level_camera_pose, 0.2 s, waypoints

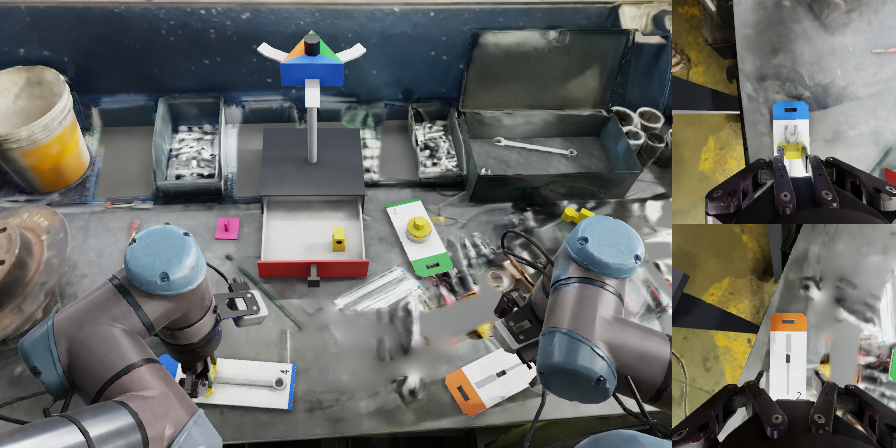R 306 805 343, -1 100 0, -45 0 90, 74. L -164 799 315, 0 100 0, 6 0 100, 29. Camera 847, 3 81 59, 100 -3 0
R577701336499600500455500590074 L459700329500600500506500600029

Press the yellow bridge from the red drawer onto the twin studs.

R577701336500600500456500590075 L459699329500600500506500600040
